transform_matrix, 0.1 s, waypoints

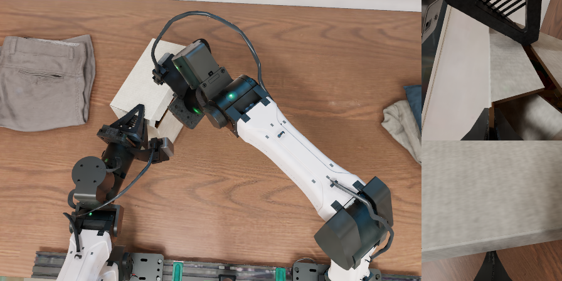R 355 127 213, 32 49 -81, 84 -55 0, 0. L 316 202 230, 96 -27 -7, -15 -29 -94, 3. Camera 48 39 921, 29 2 -96, 6 -100 0
right matrix: 0.448 0.835 0.320 0.355 0.678 -0.550 0.487 0.127 0.582 -0.001 -0.813 0.213; gripper: 0.000
left matrix: -0.240 -0.148 0.959 0.316 -0.916 -0.292 -0.275 0.202 0.321 -0.945 -0.065 0.230; gripper: 0.003

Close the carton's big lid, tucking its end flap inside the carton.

right matrix: 0.451 0.831 0.326 0.358 0.676 -0.557 0.483 0.131 0.583 0.002 -0.812 0.215
left matrix: -0.238 -0.154 0.959 0.316 -0.911 -0.308 -0.275 0.202 0.337 -0.939 -0.067 0.230; gripper: 0.000
